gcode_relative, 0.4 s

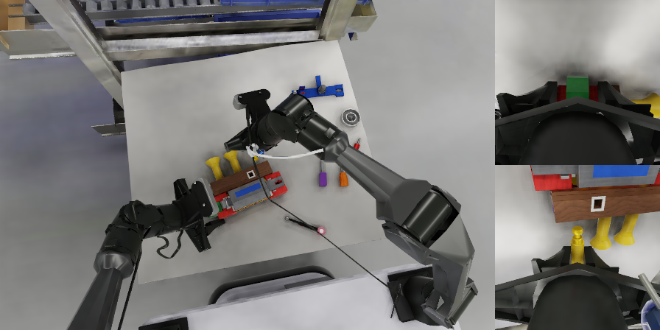R 403 26 47, 16 28 -95, -18 95 25, 17. L 271 137 21, 11 -60 -79, 98 21 -3, 50. Camera 161 84 750, 27 -6 -96, -19 -98 1

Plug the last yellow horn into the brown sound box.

T1 G91 G1 X-2.5 Y-0.7 Z-10.9 A0.0 B0.0 C0.0 S0.0
T2 G91 G1 X0.0 Y0.0 Z0.0 A0.0 B0.0 C0.0 S7.8
